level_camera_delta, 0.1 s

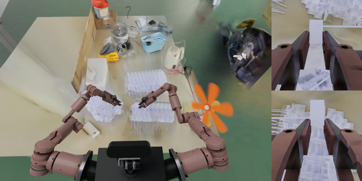R 35 1165 640, -59 81 -5, -8 1 100, 18. L -148 1156 661, 56 82 9, 18 -2 -98, 18. Camera 1267, 0 82 57, 100 0 0

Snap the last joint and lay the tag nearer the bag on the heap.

R500500500500500500492 L391489521500486508488
